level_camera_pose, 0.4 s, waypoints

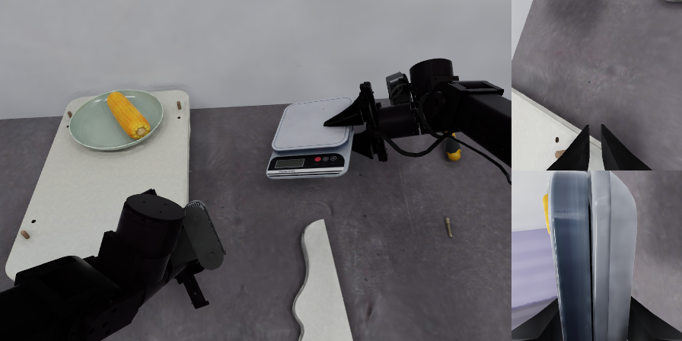R 144 443 489, -88 42 23, 40 91 -13, 39. L -92 473 291, 25 64 73, 41 61 -68, 9. Camera 605, 0 75 66, 100 0 0
R536611372412542523540591487039 L477618323525564573541561432009

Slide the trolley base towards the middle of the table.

R524606365410542513541591491000 L464617313520561576526572436013
